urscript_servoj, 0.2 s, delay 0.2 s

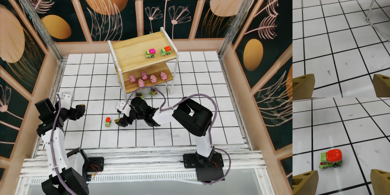R joints 56 112 53 30 -20 -11, 241 134 75, 19 87 -45, 98 -22 -1, 60. L joints 27 48 35 -32 34 27, 262 334 173, 79 -22 -58, -26 -96 2, 67. Camera -178 -9 967, 51 -2 -86, -3 -100 0
servoj([0.9755, 1.9500, 0.9177, 0.5319, -0.3532, -0.1866]) # right
rq_move(90) # right
servoj([0.4779, 0.8367, 0.6106, -0.5515, 0.5876, 0.4789]) # left
rq_move(71) # left

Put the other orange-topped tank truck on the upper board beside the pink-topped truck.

servoj([1.0000, 2.0592, 1.0475, 0.5158, -0.4722, -0.2542]) # right
rq_move(86) # right
rq_move(69) # left
